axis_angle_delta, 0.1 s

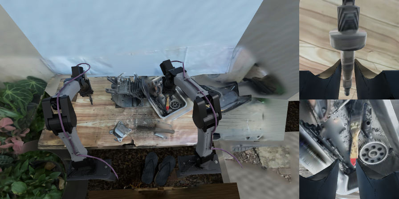R 400 -149 95, 33 2 -94, -9 -99 -5, 28. L 450 355 46, 45 10 -89, 30 -95 4, 20. Camera -122 -17 925, 50 -2 -86, -4 -100 0

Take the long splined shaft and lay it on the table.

right position: 0.6 -1.0 -1.9; rotation: -0.81 0.11 -0.58 3.6; gripper: 2.8
left position: 0.5 1.2 -0.9; rotation: 0.89 0.46 0.01 2.5; gripper: 0.7
